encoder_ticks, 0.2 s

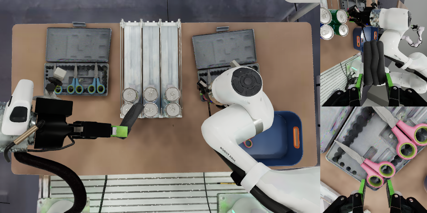R joints -6 10 29 -124 -5 133 70, 513 -203 40, 0 1 -100, -71 -71 -1, 43. L joints -40 -22 20 -127 -57 113 -1, 407 82 373, -9 -87 -48, 7 -49 87, 43. Camera 442 1 856, 5 -3 -100, -1 -100 3
1974,2161,2378,634,1989,3565,2847,43,1595,1794,2272,604,1395,3332,2039,43

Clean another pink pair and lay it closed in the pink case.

1976,2161,2377,635,1989,3564,2848,43,1595,1794,2272,604,1395,3332,2039,2
